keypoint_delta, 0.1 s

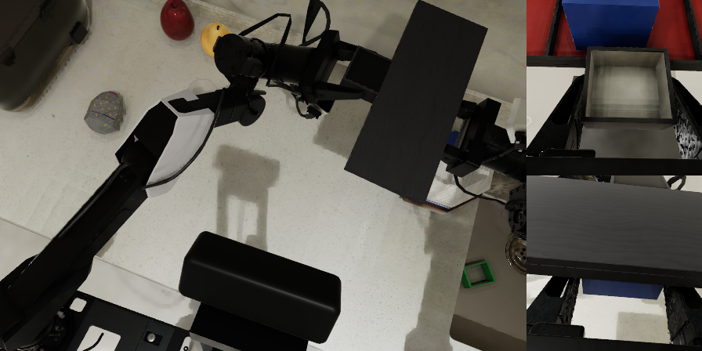R 231 486 225, -90 1 43, 43 0 90, 58. L 146 461 280, 82 -41 -39, 43 1 90, 58. Camera 781, 1 96 28, 100 -1 0

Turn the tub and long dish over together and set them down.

R499501500506497512494499487 L500501500494503487506501513
